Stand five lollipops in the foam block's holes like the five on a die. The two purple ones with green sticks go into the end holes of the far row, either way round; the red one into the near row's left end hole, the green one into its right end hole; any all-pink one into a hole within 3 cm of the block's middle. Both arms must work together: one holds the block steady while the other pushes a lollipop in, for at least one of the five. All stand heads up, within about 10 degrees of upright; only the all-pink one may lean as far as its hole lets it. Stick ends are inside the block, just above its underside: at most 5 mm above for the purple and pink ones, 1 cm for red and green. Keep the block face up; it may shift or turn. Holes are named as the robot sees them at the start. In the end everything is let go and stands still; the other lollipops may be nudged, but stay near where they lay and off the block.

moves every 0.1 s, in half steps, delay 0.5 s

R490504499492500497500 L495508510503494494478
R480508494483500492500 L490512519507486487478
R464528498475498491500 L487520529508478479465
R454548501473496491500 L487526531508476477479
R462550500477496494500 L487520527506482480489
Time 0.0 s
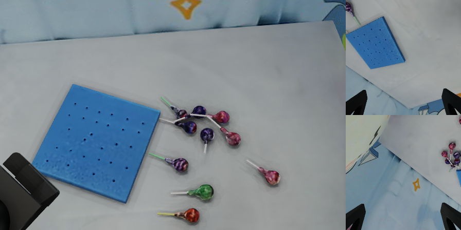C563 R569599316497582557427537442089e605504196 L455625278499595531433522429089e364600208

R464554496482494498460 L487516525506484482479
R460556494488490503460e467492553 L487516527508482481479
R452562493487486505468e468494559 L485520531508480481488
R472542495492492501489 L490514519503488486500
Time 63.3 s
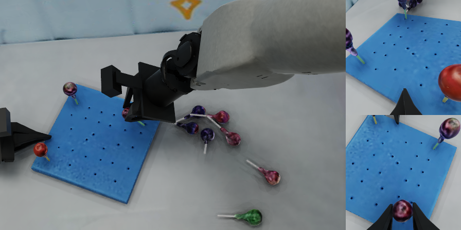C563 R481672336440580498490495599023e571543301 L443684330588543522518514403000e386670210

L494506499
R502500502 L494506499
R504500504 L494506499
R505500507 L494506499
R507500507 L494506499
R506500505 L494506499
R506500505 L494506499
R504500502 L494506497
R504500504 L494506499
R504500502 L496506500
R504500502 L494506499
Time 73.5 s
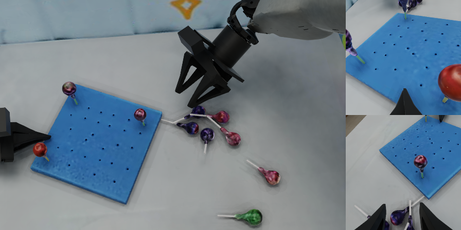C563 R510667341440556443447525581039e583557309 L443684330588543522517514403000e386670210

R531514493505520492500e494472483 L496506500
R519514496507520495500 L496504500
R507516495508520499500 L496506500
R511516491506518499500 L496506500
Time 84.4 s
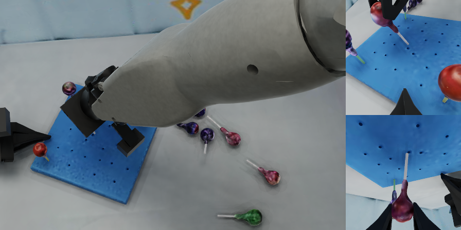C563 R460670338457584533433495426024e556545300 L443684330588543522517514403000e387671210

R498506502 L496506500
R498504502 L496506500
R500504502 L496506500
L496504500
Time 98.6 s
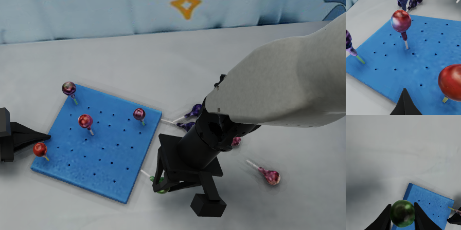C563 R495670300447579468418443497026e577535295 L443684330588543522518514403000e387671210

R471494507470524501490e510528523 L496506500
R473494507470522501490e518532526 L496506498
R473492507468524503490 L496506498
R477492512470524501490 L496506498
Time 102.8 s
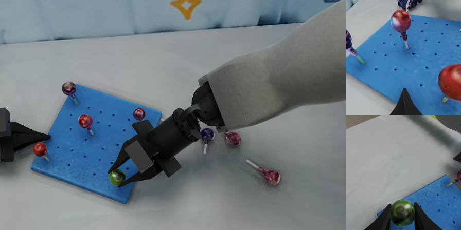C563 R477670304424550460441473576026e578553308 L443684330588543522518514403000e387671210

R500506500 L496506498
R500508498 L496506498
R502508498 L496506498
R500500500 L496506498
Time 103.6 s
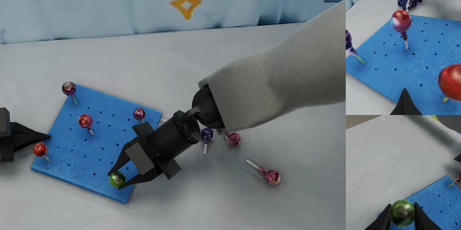C563 R477671303423549459442472576026e578554308 L443684330588543522518514403000e387671210

R504502498 L496506498
R506502499 L496506498
R508502501 L496506498
R510502499 L496504498
R510504499 L496506498
R510504499 L496506500
R506502499 L498506498
R504502500 L496506498
L496506498
L496506498
L496506498
L496506500
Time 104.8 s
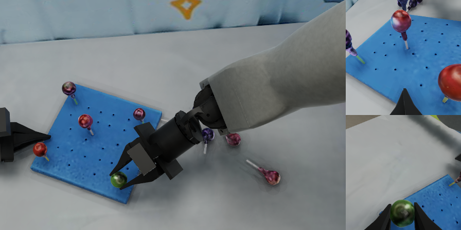C563 R478671303423550459441472576026e578554308 L443684330588543522518514403000e387671210

L496506498
L496506498
L496504498
R502502498 L496506498
R504506496 L496506498
R502506498496500498490 L496506498
R500504502493500493490 L496506498
R498504502487500487490 L496506498
R493504505485500484490 L496506498
R493504507485498484490 L496506500
R491506505486498482490e470500499 L496506500
R491506505486500482490e464496496 L496506498
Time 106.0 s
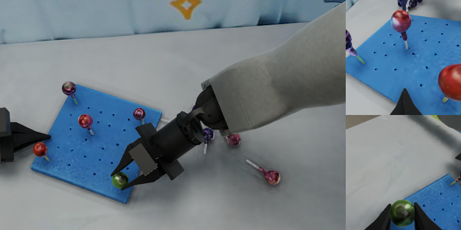C563 R478671303424549459442475577026e578554308 L443684330588543522518514403000e387671210

R491506505486500482490 L496506498
R491504505486498482490 L496506500
R491504507485498484490e466502499 L496506500
R491506507483500484490e460504498 L496506500
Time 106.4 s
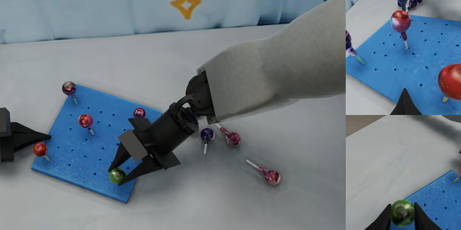C563 R477670305428552453440490580026e576555308 L443684330588543522518514403000e387671210

R490510503486498482490 L494506499
R492512501491498489490 L494506499
R494514499494498495490 L494506499
R498510498e482502500 L494506499
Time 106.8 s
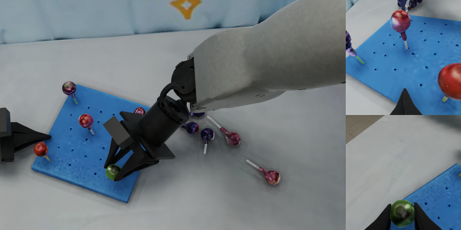C563 R475671307434554448440505580026e571555308 L443684330588543522518514403000e387671210

R498504496e484496496 L496506500
R498504496 L494506499
R498504496 L494506499
L494506499
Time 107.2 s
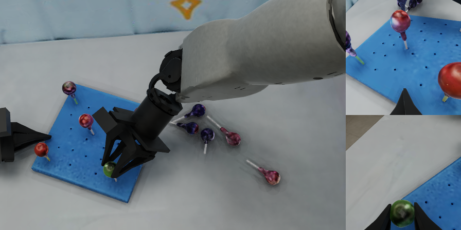C563 R474673308439556443441515579026e567556309 L443684330588543522518514403000e387672210

L494506499
L494506499
L494506497
R500502498500500500520 L494506499
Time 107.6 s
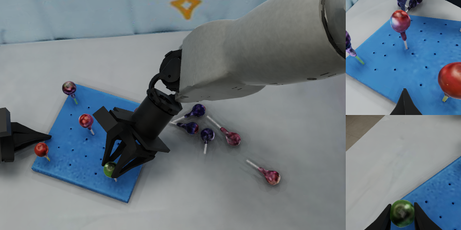C563 R474673308440555443440516578026e565556309 L443684330588543522518514403000e387672210

R498502498500500500520 L494506499
R498500498500500500514 L494504499
L494506499
L494506499
L494506499
L494506499
L494506499
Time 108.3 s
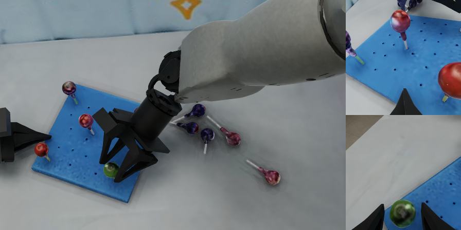C563 R474673308440556442440516578044e565556308 L443684330588543522518514403000e387672210

L494506499
L494506497
L494506499
L494506499
L494506499
L494506499
L496506500
R513480509 L494494499
R524462518 L492482499
R540448526500502500500 L488470499
R545446531500506500500 L486460499
R546454523498506500500 L484456500
R529472511e510472483 L490460503
R521476510e498474482 L492464503
R520478506 L492466501
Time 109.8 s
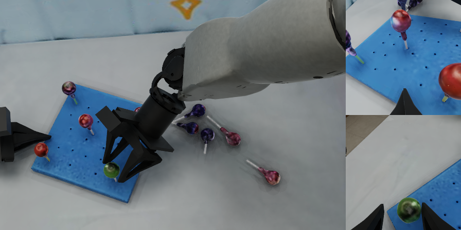C563 R478669309440555442440517578044e569553307 L443684329587544521518512402000e387671210

R516476504502496500500 L490466501
R515480508 L490464503
R515482510 L492468503
R515486508 L496472502
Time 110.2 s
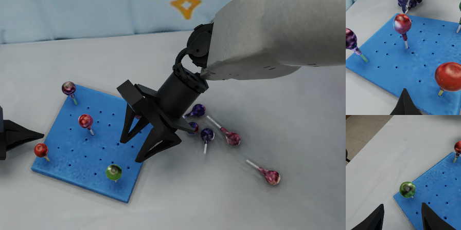C563 R486662314438555444443518580044e575547304 L440681329587545521518512402000e386669210

R514490505502498500500e495486489 L496472502
R512490503e491486489 L494470503
R510490503 L494472503
R506488501 L494472503
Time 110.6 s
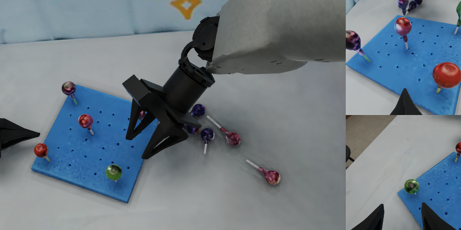C563 R488658314439555443442518579044e575544302 L439679329587545521518512402000e385669210

R504492500 L496472504
R502496500 L498474504
L498476504
L498476504
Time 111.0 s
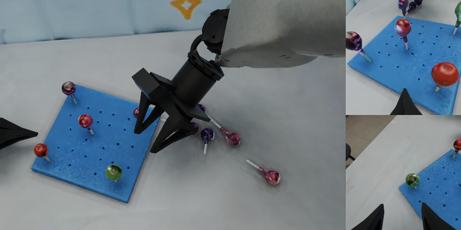C563 R491657315440556443441517579044e576543301 L438678329587545521517512402000e385668210

L498482502
L500490500
L502496500
hold
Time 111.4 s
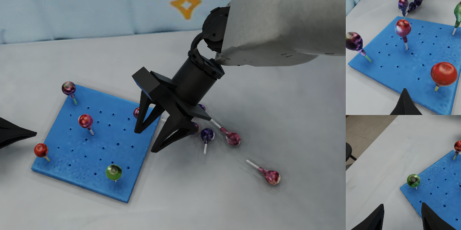C563 R491656315440556443441517579044e576542300 L438677329587545521518512402000e385668210

hold
hold
hold
hold
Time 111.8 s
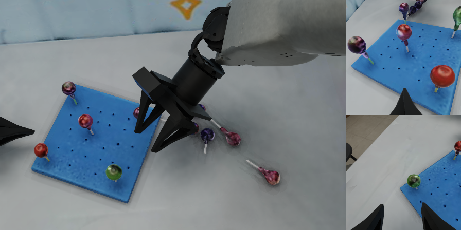C563 R491656315440556443441517579044e576542300 L438675329587544521518513402000e384668210

hold
hold
hold
hold
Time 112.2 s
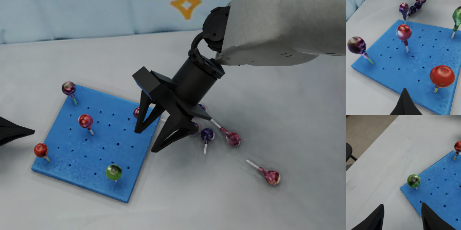C563 R491656315440556443441517579044e576542300 L438675329587544521518512402000e384668210

hold
hold
hold
hold
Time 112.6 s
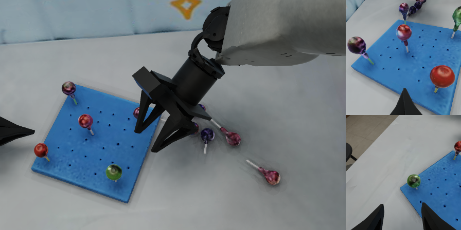C563 R491656315440556443441517579044e576542300 L438675329587544521518512402000e384668210

done
